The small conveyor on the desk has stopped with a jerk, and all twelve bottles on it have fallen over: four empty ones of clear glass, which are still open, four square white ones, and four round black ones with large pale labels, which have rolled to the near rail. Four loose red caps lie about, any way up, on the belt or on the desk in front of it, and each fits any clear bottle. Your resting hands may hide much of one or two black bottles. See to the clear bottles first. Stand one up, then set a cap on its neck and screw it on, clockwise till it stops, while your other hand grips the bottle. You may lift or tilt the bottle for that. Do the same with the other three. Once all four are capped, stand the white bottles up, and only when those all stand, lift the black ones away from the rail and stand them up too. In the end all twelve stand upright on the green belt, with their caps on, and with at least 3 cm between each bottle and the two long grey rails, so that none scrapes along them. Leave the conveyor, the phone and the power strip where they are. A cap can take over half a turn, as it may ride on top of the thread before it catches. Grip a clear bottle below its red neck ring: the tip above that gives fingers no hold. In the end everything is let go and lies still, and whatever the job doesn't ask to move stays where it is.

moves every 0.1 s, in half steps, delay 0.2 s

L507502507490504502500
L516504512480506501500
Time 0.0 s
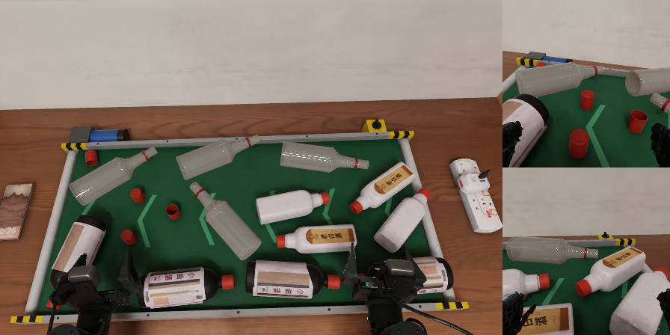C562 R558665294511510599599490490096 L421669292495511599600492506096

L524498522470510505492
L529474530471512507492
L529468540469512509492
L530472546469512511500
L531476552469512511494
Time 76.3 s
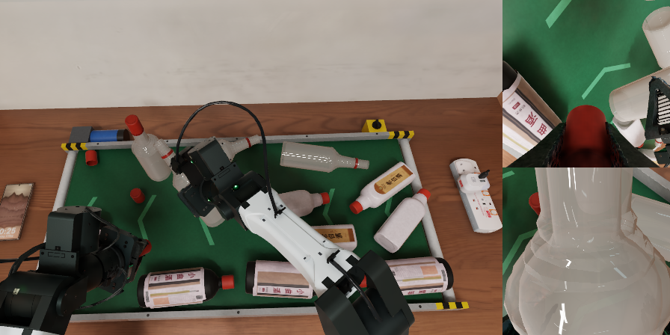C562 R461673330445574538562505578065 L442663292521584551527445579028

R492442503531486537490 L514476473516458473490
R494442501531486537490 L504486485509466482490
R496444499529486538490 L493496497502476489490
R497448496529486538490 L488502504499484496490
R497452496529486538490 L490504504500492500490
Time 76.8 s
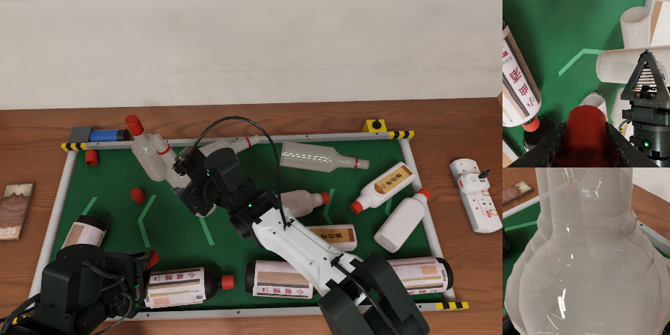C562 R457667333426549547555503583065 L448658285523573565501433575028

R499470496526486536490 L492504503
R500494498524486535490 L494502503
R502550500512490522490 L496500503
R506596501497492509490
R511598502490496500490
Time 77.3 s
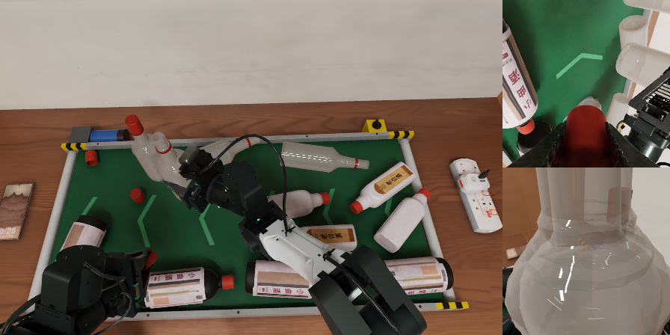C562 R454656333413511549548494587065 L447658286520573566498433575028

R513574504494498499490
R513544506
R511536506
R513534506
R513536506
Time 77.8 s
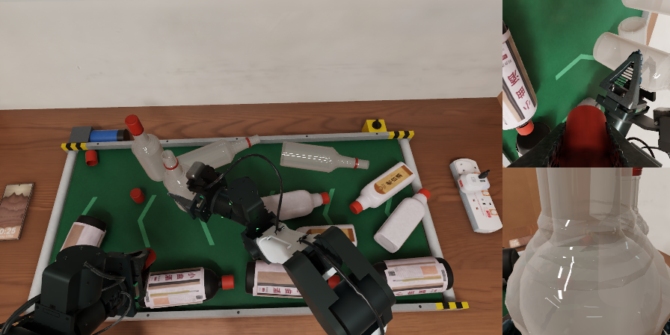C562 R454670332412511546546497589065 L447658286520573566497433574028

R513530506
R513528506
R513530506
R515532506
R515532506
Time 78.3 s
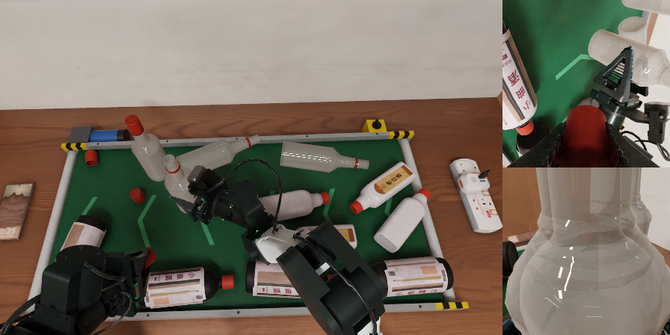C562 R453675332412511546546497589065 L447658286520573566497433574028

R515528506
R515520506
R515514506
R515512506
R515512506
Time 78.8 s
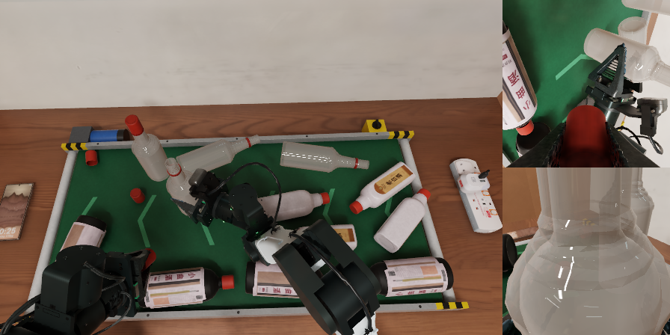C562 R454678332412511546546497589065 L447658286520573566497433574028

R515510506
R511512504
R506508501
R502506500
R502508500
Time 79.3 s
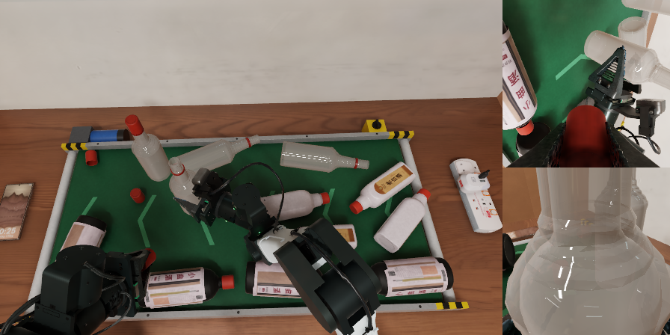C562 R455678333412511546546497589065 L447658286520573566497433574028

R502506500
R502506500
R502506500
R502506500
R502506500
R502506500
R500506500
R500506500
R500506500
R500506500
R500506500
R500506500
R500506500
R500504500
R500506500
R500504500
R500476500 L509470507498500498490
R500446500 L518440513495500497490
R508416497510498496490 L531396525495498493490
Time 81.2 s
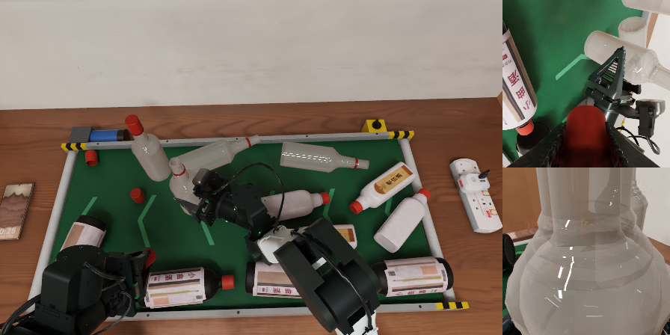C562 R455678333412510546546497589065 L447658286520573565498434575028

R515388491519498495490 L542368532498498488490
R518388489534498496490 L542372532500496488490
R523384490544496499490 L537388528500496488490
R521386490550496498490 L535400525500494488490
R511394490543494501490 L523428516503494491490
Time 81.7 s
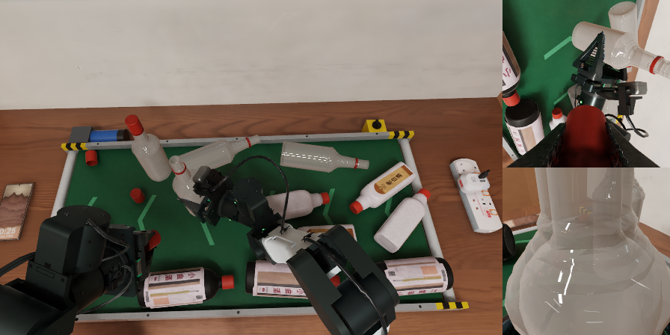C562 R458677332413520546546495589065 L453641291522578559498440580028

R512396486546494498490 L531438525502496489490
R515398483548494498490 L534446533500496490490
R518400485546494498490 L535450537501496492490
R520400487550494498490 L525480528501498494490
R518400487552494497490 L515498520503498495490
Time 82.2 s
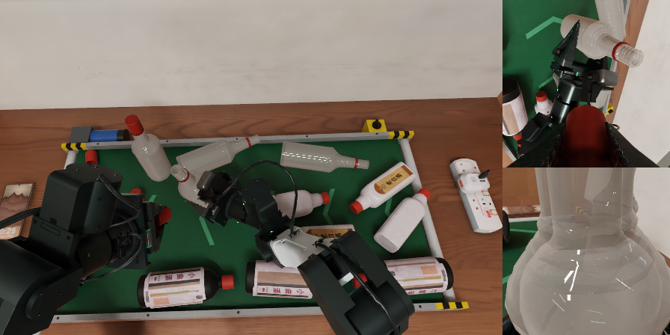C562 R463675330414520548544478587065 L460631298524579557495443582028

R518402485550492498490 L511508516503498495490
R508402488545492503490 L505516507
R510404488545494503490 L502512502
R510408486543494501490
R512412486543494501490
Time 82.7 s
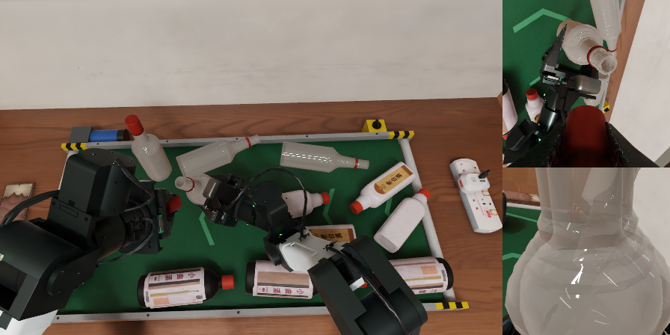C562 R467674329415519549539461583065 L463631302525578557494442581028

R510408488543494503490
R508410488541494503490
R508412488541494501490
R510412488541494501490
R505410491537494504490
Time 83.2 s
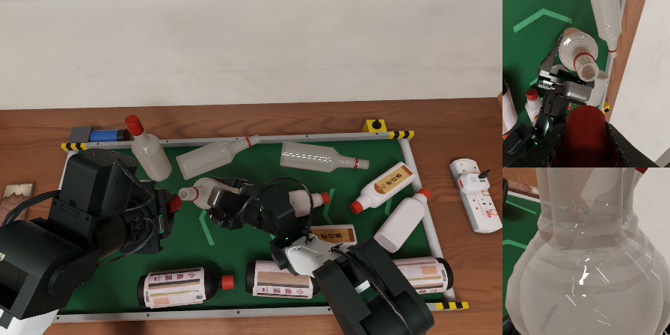C562 R471675327415518550536449578065 L463632302525578557493442581028

R499408492532494507490
R495410493528494510490
R495410493524494510490
R495410495524496510490
R495412495522496511490
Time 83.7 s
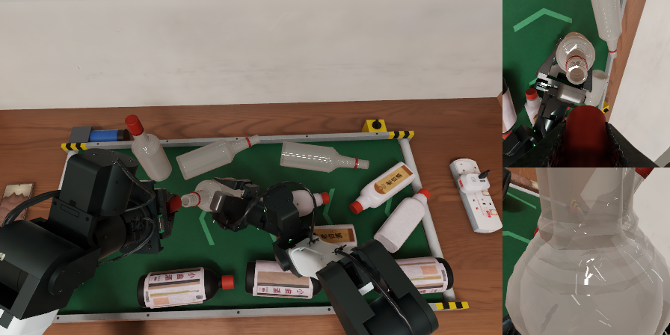C562 R472675327415517550533443575065 L463632302525578557493443582028

R495420497520496511490
R495444497513498508490
R496470501507498503490
R496486503
R497490505
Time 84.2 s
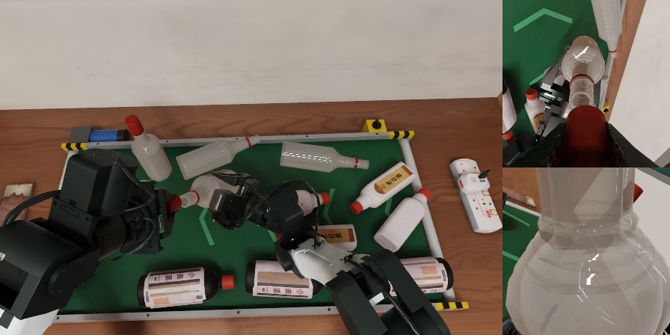C562 R472665326414510550534438571065 L463632302525578557493443582028

R497490505
R499492504
R498496502
hold
hold
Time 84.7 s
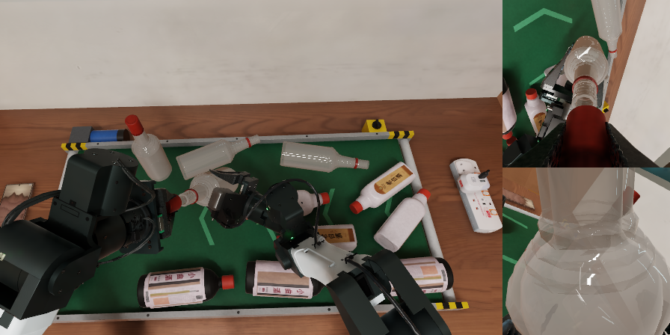C562 R471664326413509549534437570065 L463632302525578557493443582028

L507512505
L510522511
L510524509
L506520509
L506516509
L503514508
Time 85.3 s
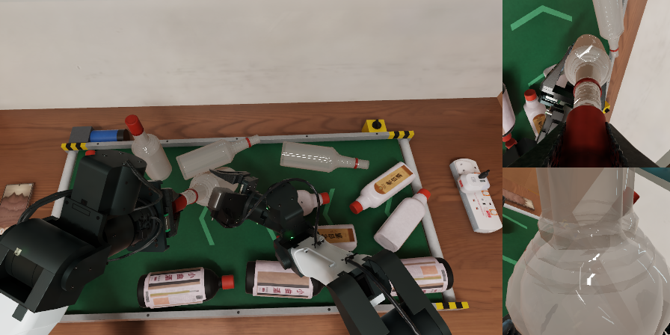C562 R471664326413509549534437570065 L464635303525578557493442581028

L503514508
L503514508
L503512506
L505512505
L505514507
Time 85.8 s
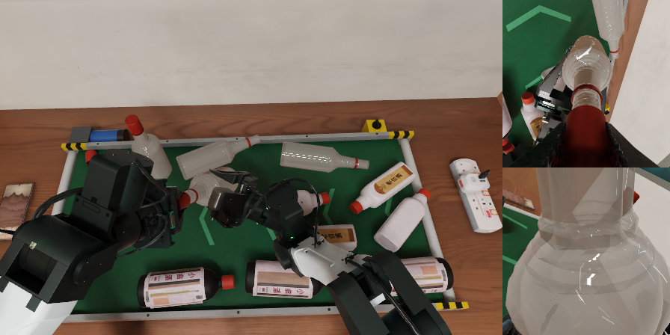C562 R471664326413509549534437570065 L465637305525578558493442581028

L503512506
L502508502
hold
hold
hold
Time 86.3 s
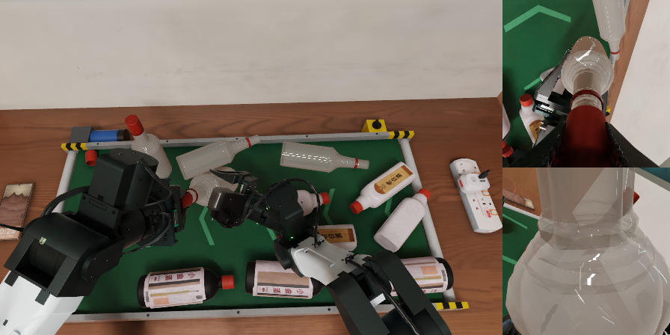C562 R471664326413509549534437570065 L466639307525578557493442581028

L505512505
L508522513
L509526517
L509524515
L508520511
L505520507
R497498496 L505524507
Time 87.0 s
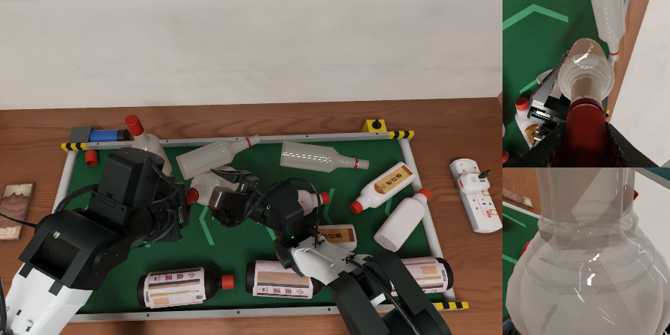C562 R472664327414509550534437570065 L467642309525577558492441581028

R497498494 L506528509
R495498493 L506532511
R492498491 L508536511
R490498489498494502490 L506536511494500503490
R490498488499494504490 L505536507505532528490
